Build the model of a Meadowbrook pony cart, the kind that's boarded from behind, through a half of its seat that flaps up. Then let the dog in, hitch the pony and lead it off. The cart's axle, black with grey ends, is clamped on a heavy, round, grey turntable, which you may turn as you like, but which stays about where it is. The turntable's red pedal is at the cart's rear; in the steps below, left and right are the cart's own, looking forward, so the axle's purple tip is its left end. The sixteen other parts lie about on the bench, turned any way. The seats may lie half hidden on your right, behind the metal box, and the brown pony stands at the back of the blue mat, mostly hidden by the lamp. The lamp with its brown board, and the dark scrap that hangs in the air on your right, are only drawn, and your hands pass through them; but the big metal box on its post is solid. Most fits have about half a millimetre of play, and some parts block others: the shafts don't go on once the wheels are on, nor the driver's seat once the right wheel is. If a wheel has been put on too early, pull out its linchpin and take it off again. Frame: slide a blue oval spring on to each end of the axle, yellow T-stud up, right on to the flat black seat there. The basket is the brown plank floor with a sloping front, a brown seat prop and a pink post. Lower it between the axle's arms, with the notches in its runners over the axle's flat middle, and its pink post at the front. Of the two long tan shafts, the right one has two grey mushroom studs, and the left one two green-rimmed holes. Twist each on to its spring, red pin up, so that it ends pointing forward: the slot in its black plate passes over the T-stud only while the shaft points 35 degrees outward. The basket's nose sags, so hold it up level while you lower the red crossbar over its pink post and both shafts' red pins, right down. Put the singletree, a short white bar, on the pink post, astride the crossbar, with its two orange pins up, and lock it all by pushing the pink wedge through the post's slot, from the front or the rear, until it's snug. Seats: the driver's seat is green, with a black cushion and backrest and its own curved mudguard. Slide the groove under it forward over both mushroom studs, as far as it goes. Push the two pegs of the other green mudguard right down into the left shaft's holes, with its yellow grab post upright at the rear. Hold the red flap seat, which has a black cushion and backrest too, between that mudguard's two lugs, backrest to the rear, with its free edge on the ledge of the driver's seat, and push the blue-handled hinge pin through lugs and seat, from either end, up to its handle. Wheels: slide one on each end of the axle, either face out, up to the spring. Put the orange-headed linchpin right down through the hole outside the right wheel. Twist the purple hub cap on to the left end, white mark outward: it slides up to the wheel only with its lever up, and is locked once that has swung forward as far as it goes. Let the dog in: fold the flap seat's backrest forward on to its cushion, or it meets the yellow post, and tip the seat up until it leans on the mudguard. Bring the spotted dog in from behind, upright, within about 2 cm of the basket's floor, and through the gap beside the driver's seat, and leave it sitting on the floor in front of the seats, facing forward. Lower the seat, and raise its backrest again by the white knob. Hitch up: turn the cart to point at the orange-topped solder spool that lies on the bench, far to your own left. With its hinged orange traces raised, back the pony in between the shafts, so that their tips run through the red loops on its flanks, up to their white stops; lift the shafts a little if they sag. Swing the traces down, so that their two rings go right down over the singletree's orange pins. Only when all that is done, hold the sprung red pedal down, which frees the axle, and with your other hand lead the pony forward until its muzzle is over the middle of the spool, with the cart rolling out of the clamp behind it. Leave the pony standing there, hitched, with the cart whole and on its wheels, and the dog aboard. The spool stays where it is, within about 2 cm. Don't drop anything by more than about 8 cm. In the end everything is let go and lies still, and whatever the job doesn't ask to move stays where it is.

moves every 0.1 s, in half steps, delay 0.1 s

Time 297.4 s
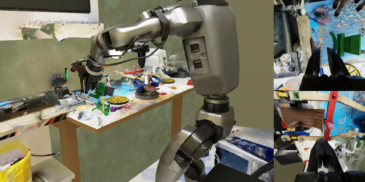C517 R508548499502600495436505576000e544486503 L454565462468588536575500567015e491508414

R488490520507504506500
R487492524507504506500
R486494528507504506500
R483494529509502508500
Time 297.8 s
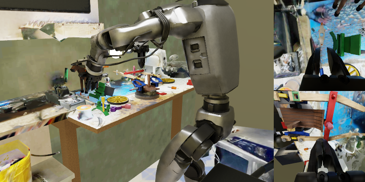C517 R507548499502600494436506577000e544486503 L454565462468588536575500567015e491508414

R486494526509502508500
R486494526507504506500
R486494528507504506500
R485494532509504506500
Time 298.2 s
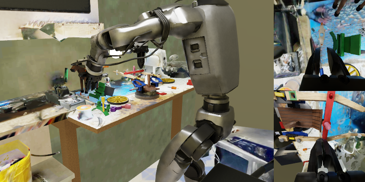C517 R507549500502600494436506577000e544487503 L454565462468588536575500567015e491508414

R485494532509502508500
R486494528509502508500
R489492524509504506500
R489490522509504506500
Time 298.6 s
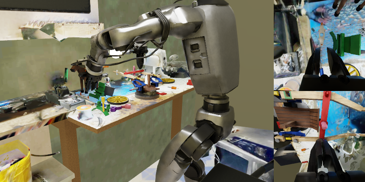C517 R506550501502600494436506576000e544487503 L454565462468588536575500567015e491508414

R491490521507504506500
R491488523509504506500
R491488523509504506500
R491490523509504506500
R491490523509504506500
R489488522509504506500
R489488522509504506500
R489490520509504506500
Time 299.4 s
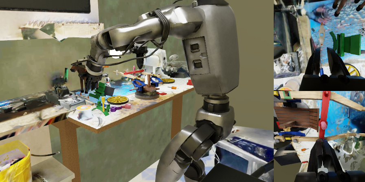C517 R506550502502600494436506577000e543487502 L454565462468588536575500567015e491508414

R489488520509502506500
R489488520509502508500
R491488521509502508500
R489488520509504508500
R489492520507504506500
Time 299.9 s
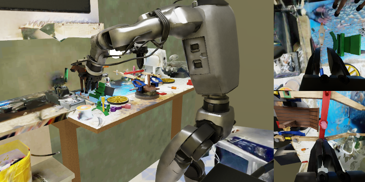C517 R506550502502600495435506576000e543487503 L454565462468588536575500567015e491508414

R489494520507504506500
R489498522507504506500
R489498522509504506500
R489498524509504506500
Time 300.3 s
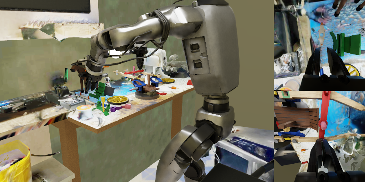C517 R506551502502600494436506577000e543488502 L454565462468588536575500567015e491508414

R489498524509502506500
R489496524509502508500
R491492521509502506500
R491490521509504506500
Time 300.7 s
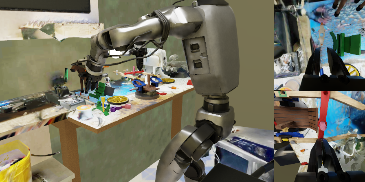C517 R506552502502600494436506576000e543489502 L454565462468588536575500567015e491508414

R491490521507504506500
R491490521507504506500
R489490520507504506500
R491490521509504506500
R491492521509504506500
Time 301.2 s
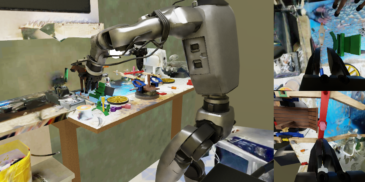C517 R506552502502600494436506577000e543489502 L454565462468588536575500567015e491508414

R491492521509502506500
R491490521507504506500
R491490521507504506500
R491490521509504506500
R491492521509504506500
R491480521509504506500
R491466521507504506500
R491456521507504508500
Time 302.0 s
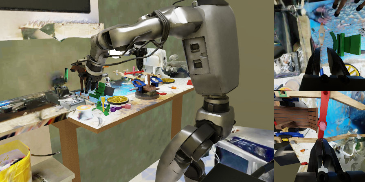C517 R506550502502600494435506576000e543488502 L454565462468588536575500567015e491508414

R491454521507504508500
R492466517507504506500
R492464517507502506515
R494460519507500506515
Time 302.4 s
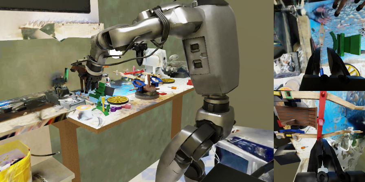C517 R506546503502600495435505576001e544485503 L454565462468588536575500567015e491508414

R494456519509498506511
R495456522509498506500
R493458521509500508500
R496458526509496508500
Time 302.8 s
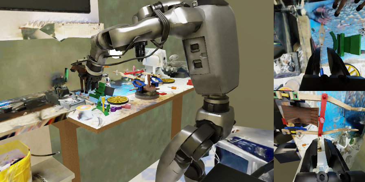C517 R506540503502600495434505575013e545481503 L454565462468588536575500567015e491508414

R498458526510492508500
R500456529510488510500
R500458529510488510500
R498458528510486510500
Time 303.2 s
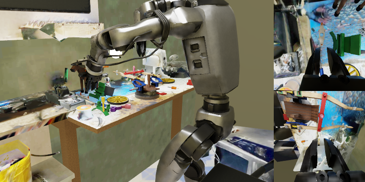C517 R508534505501600496429503570013e548477504 L454565462468588536575500567015e491508414

R496460526510488508500
R500460529510488508500
R504462529510488510500
R507462532510488510500
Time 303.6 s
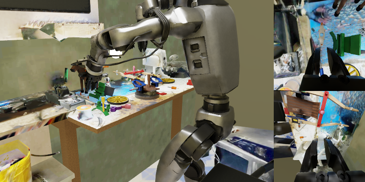C517 R509530506500600497423502564013e551474505 L454565462468588536575500567015e491508414

R508464530508486510500
R506464530508486510500
R506464530508488510500
R508468528510488512500
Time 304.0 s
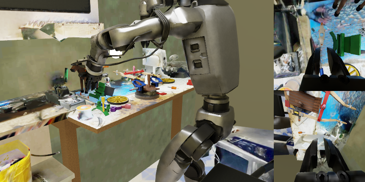C517 R513525510499600498417500556013e556470508 L454565462468588536575500567015e491508414

R512472531510488512500
R514474532508488512500
R512474529508486512500
R512474529508486512500
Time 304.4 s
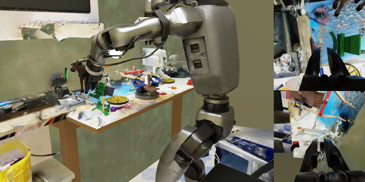C517 R517522513496600499413497549013e562469510 L454565462468588536575500567015e491508414

R514474530508486512500
R507478524508492510500
R507482524506492511500
R511486525506490511500
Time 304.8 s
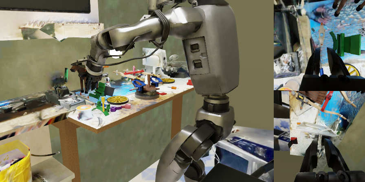C517 R520521516495600499410495543013e567468512 L454565462468588536575500567015e491508414

R516486530507488514500
R518488529508488512500
R518488529508488512500
R517488526506488511500
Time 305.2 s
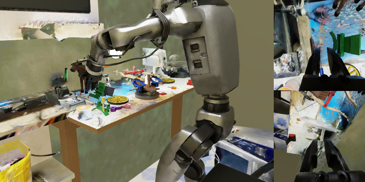C517 R525520519491600500407492536013e574468514 L454565462468588536575500567015e491508414

R511490523506490511500
R512494521506490510500
R516498522506490510500
R520498523508488510500
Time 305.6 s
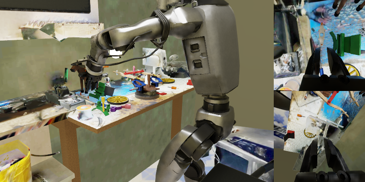C517 R529520522489599500405490529013e580469515 L454565462468588536575500567015e491508414

R520498523508486512500
R520500523508486512500
R519500525506486511500
R508498518506492510500
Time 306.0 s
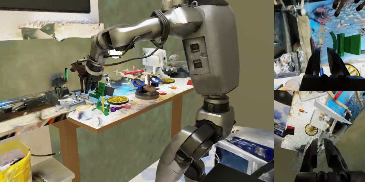C517 R535521524487599500403487521013e586471515 L454565462468588536575500567015e491508414

R507498516506490510500
R511502517509488508500
R519506518508484510500
R519508518509484508500
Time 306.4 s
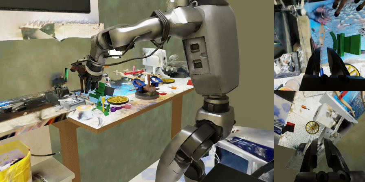C517 R538523526486599501402486513014e590472515 L454565462468588536575500567015e491508414

R517506518507484508500
R515508516507480508500
R517510514507478508500
R517512514507478508500
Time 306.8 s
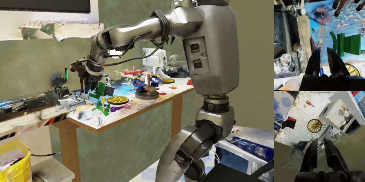C517 R543526528486599501401486501014e593474515 L454565462468588536575500567015e491508414

R514510511505480505500
R512512511505480505500
R512514509505478505500
R514516509505476505500
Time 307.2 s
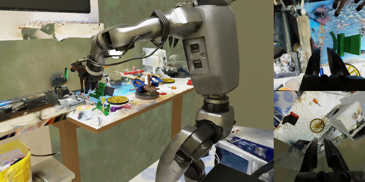C517 R547528528487599501401487488014e596475515 L454565462468588536575500567015e491508414

R509510508503482507500
R509510506503482507500
R509514504503480507500
R514520503503474505500
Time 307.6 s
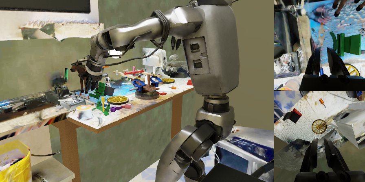C517 R551532528488599500404488473014e597476515 L454565462468588536575500567015e491508414

R507514504501482504500
R508512502501482504500
R508516500501482504500
R513520499503478505500
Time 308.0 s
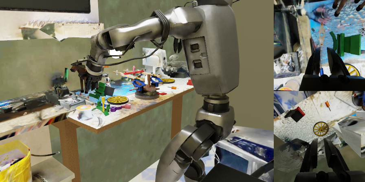C517 R553536528489599498409489460014e597477515 L454565462468588536575500567015e491508414

R510516500503482505500
R510516500501482504500
R509520498502482502500
R511522498502480502500
